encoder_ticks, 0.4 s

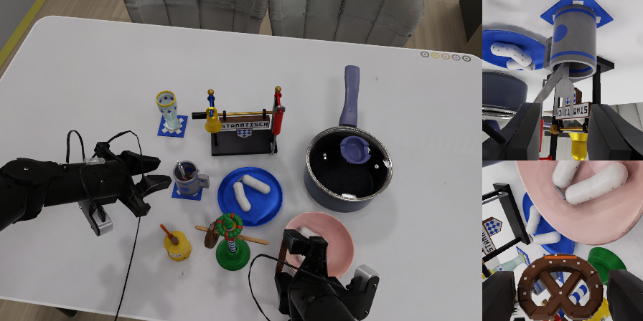R joints 45 79 -28 66 -14 58, 276 -90 112, 68 36 -63, -70 7 -71, 62. L joints -2 95 -52 -74 34 -80, 389 154 130, 53 -55 -64, 71 71 -2, 30. Camera 116 -37 698, 49 7 -87, 14 -99 0
2558,2944,1725,2804,1887,2705,62,2029,3128,1454,1205,2435,1135,30

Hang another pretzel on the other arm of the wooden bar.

2565,2981,1705,2770,1875,2701,21,2029,3128,1454,1205,2435,1135,30
